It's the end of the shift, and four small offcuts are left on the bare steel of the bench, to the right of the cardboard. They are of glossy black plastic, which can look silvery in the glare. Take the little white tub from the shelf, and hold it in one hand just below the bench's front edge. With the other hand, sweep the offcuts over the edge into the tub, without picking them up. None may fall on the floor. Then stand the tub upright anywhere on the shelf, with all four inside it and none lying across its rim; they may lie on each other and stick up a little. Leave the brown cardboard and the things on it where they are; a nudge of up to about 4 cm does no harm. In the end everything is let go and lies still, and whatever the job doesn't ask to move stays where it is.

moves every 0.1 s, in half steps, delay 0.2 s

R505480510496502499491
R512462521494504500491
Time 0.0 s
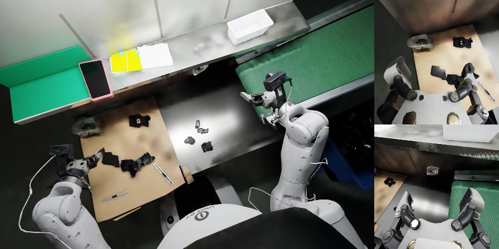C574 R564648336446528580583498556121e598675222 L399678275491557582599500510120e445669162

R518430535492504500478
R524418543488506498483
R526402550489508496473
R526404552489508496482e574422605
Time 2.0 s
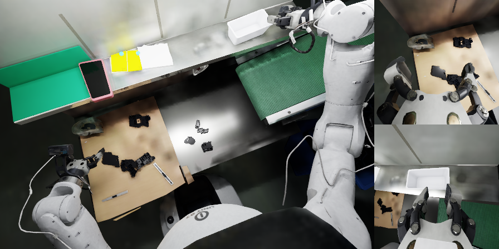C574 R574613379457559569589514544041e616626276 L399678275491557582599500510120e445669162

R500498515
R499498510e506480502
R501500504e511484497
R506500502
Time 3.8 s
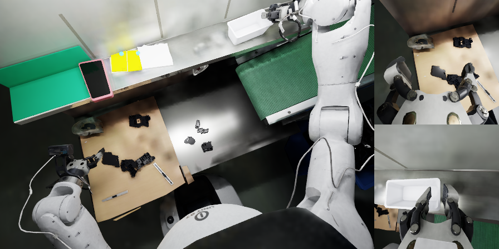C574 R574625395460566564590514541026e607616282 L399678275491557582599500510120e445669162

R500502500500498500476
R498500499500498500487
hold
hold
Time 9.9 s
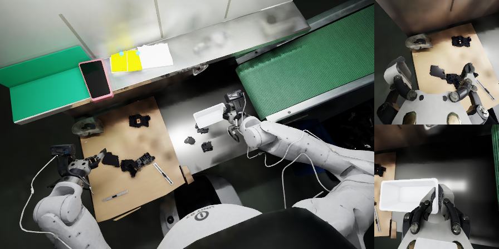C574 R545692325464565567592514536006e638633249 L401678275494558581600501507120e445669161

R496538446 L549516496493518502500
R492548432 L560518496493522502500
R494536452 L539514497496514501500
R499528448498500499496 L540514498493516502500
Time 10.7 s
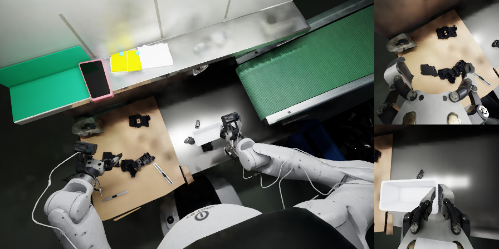C574 R544704306465565567593514535006e638638242 L418684274510564576599503484120e443668159

R511510436e512498468 L552518495493520502500e478490491
R513516418 L562520496491524501500e471488493
R509512444 L541514496495516503500
R510510447 L542512498495516503500
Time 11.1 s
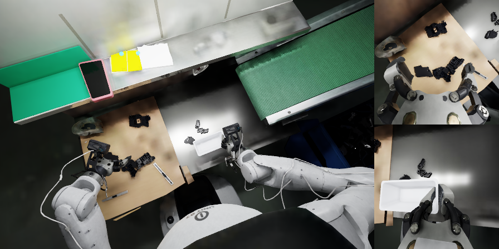C574 R545707295465565567592514535006e640637237 L428687273519568571596503472120e441667158

R514506435 L551516497492520504500
R515510419 L564518497491524503500
R509510442 L540510498496516501500e470488501
R511508443e507498471 L540510500496516501500e466484502
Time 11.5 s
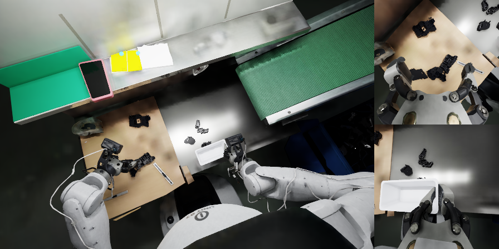C574 R548708284465565567593514535006e643635234 L437690272526572565591503459120e438666158

R514506435e509496463 L547518496492520504500
R517510419 L564520497491524503500
R511508445 L540512498496516501500
R509516444 L542512498496518501500e471488514
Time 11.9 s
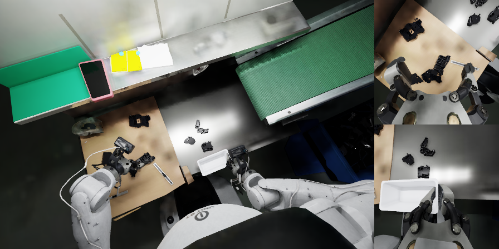C574 R550708272464565567592514536006e644634229 L447693272533575557585502448120e433664160

R511520436 L553518498493522502500e464484522
R517528424 L562522496491524503500
R512546447e497516449 L566522497491526503500
R506564468e489530446 L570522497491528503500
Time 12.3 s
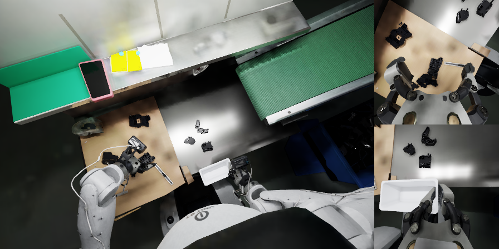C574 R552711261464565567592514536006e645634224 L457696271540578549577501436120e429662164

R509562486 L563518499493524502500e472488542
R504560493 L563518499491524501500e469482545
R501564498 L563522494490528505500
R500560500 L562518496492524504500
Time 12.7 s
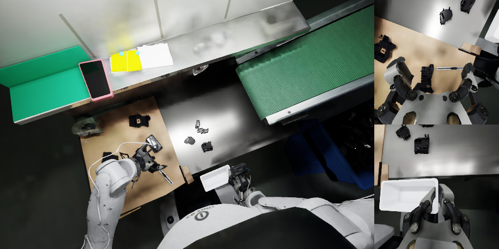C574 R553721255464566566592514536006e643638216 L470701270546581537565497424120e427662172

R500552500e480528469 L565518501493522502500e492492554
R497550501e479528466 L568520502491524501500e489486564
R502552501 L566522502492526504500
R503532499 L567520506492524504500
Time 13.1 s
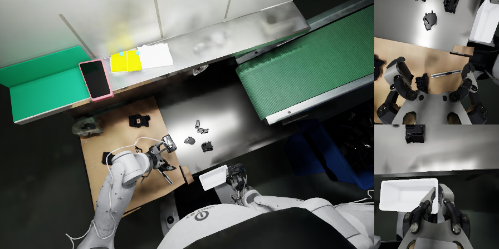C574 R553732256464566566592514536006e640644211 L483705270550584523551493414120e426661182

R500510500 L572520510493522502500e516492570
L574520512493520502500e514484576
L541514509495514503500
L545512510496512501500
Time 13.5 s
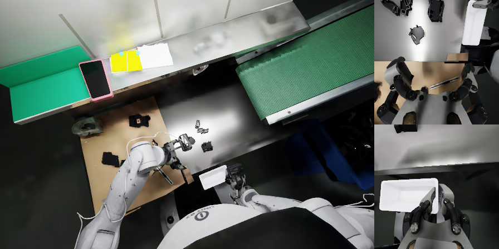C574 R554737256465566566593514535006e638646209 L497709271551585511537489408120e429660194

L556518515496514501500
L572520516495518503500e534480573
Re498500487 L545512512497512503500e509472557
Re496500484 L540512512497512503500
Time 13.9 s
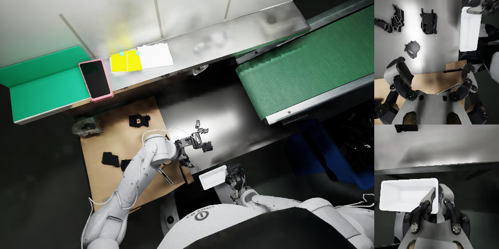C574 R553737256465566566592514536006e638646209 L508712273551586502528486405120e434659204

R504502499 L550516513495514503500
L559514512496514501500
L546512512496510501500e531476547
L525510508497506501500e510474536
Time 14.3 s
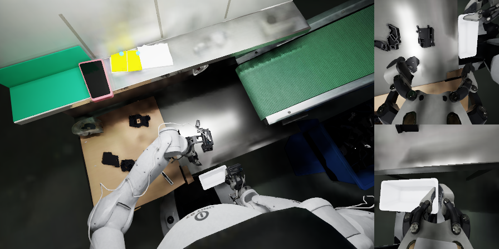C574 R553737256464566566592514536006e638646207 L518715275550587495519484403120e440655215

L514508509499506504500
L519508506499506502500
L525504506498506499500
L520506504
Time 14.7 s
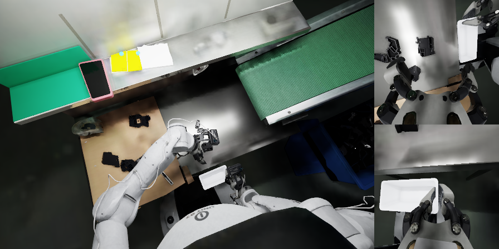C574 R553737256464566566592514536006e638646207 L524717277549587491514482403120e444652221

Re498500487 L515504505499504502500e511484520
Re496500486 L513504504e508480521
L511504505499504502500
L511504504
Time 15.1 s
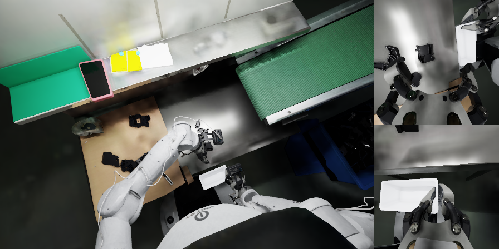C574 R553737256464566566592514536006e637646206 L528718277549587489511481402120e448650224

L512502502498502499500
L506500502
hold
hold
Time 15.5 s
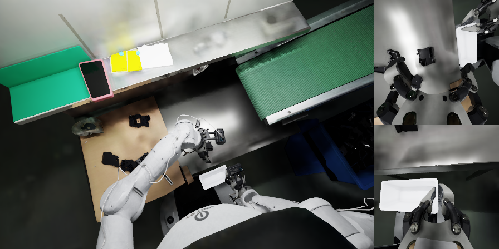C574 R553737256465566566592514536006e637646205 L530719278548587488510481402120e450649226

hold
hold
R500500508500502500496 L508520500
R500500515 L512538502
R502500521500504500496 L507546498
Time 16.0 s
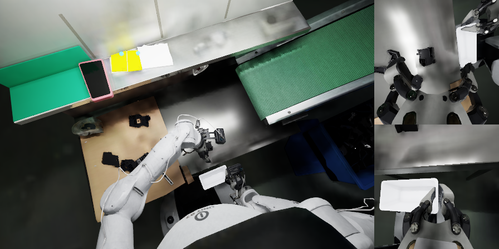C574 R553737256465566566592514536006e637646205 L530719278548587488510481402120e451649227

R501500525 L501544496
R501498517 L505524483496500501500
R500498508 L512506468494500500500e492498500
L522494450489502495500e488498498
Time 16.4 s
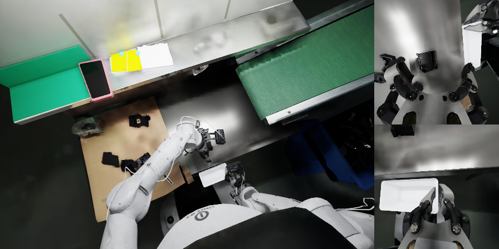C574 R553738259466566566593514534006e637647206 L531726278548587487510480402120e455650227

L520492443483504495500
L522490436477504493500
Re497500489 L528488431476504490500
Re497500489 L522492448481504492500
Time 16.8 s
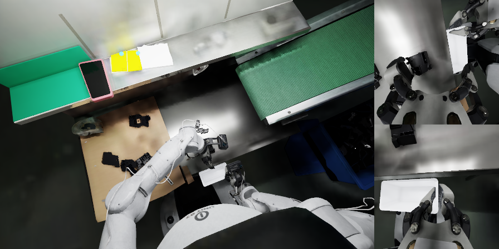C574 R554738259466566567593514534006e637647206 L536725269551583478508470405120e454650226

L519490452479504493500
L522486442473502492500
L520490450477502493500
L514496462481500494500
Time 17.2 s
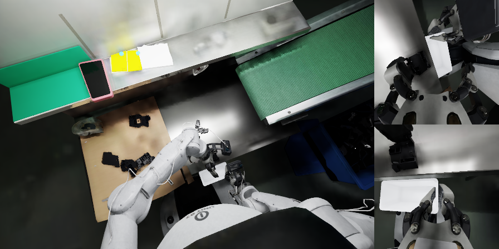C574 R554738260466566567593514534006e637647205 L541722257556575464503455411120e455652225

L512494468483500495500e503494505
L512494468483500495500e501492509
L509496471485502495500
L509494469483500495500
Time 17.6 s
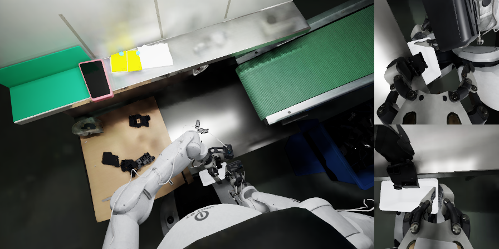C574 R554738260466566567593514534006e637647205 L544720249559566454500442418120e456652224

L495486490497500501500
L481478509513500506500
L462476534522496509500
L455478551524490510500e439472508
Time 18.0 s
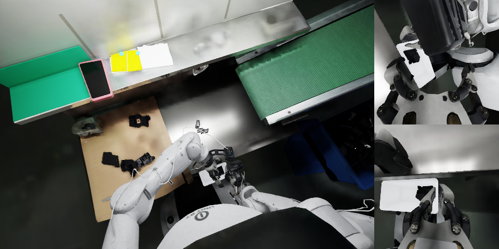C574 R554738260466566567593514534006e636647204 L545718246560562450500438422120e455652225

Re497500489 L461484544519490508500e453474509
Re497500489 L459496544516490509500
L457506550514484509500
L455508557514482509500
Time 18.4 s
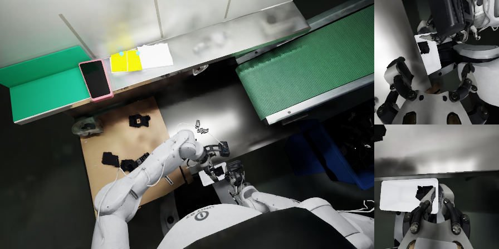C574 R553737260466566567593514534006e636647204 L537714254559572463508450414120e445648226

L454506559514482509500
L454504561516480509500
L454506559516480509500
L455506557514482509500
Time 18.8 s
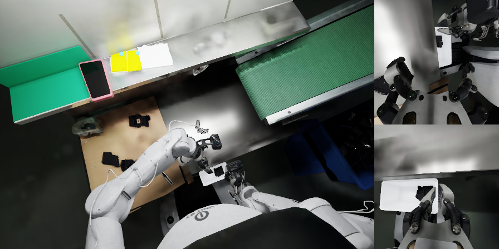C574 R553738260466566567593514534006e636647203 L528716265557579478522459411120e440646225

L458504556514482509500
L459504552512482508500e489506488
L472502535509488505500e495508488
L480504525505490504500
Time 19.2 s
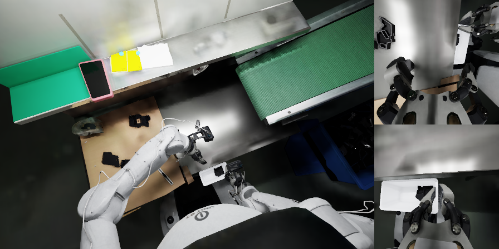C574 R553738260466566567593514534006e636647203 L520718277554584494536470411120e436645224

L480504523505492504500
L480504525505492504500
L481504521505492504500
L484502518506494502500
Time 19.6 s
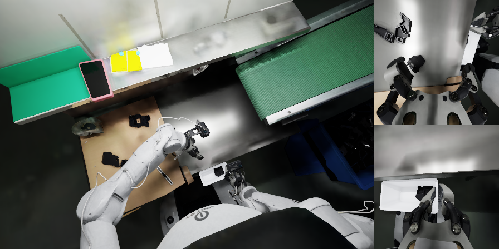C574 R553738260466566567593514534006e636647203 L516718282552586501542475413120e435646222

L487500515504496501500
L488500513503496503500
L487500515503494503500
Re497500489 L487500515504496501500
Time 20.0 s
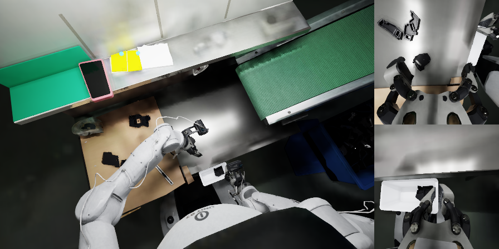C574 R553738260466566567593514534006e636647203 L513719285550586505546478414120e434646222

Re497500489 L490500512
L494500506
L494500505
L497498503
